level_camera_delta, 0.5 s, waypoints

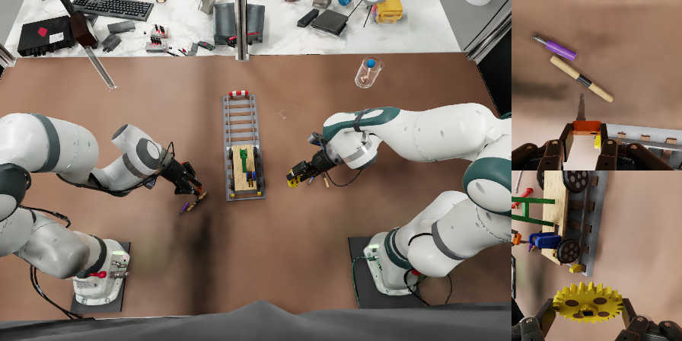R 163 1005 419, -66 72 -20, 69 69 22, 75. L -207 1031 386, 54 82 -20, 6 20 98, 33. Camera 1117, 1 91 41, 100 -2 0

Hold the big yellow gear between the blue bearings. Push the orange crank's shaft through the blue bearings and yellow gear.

R466485508531472515461 L511492503526532489467
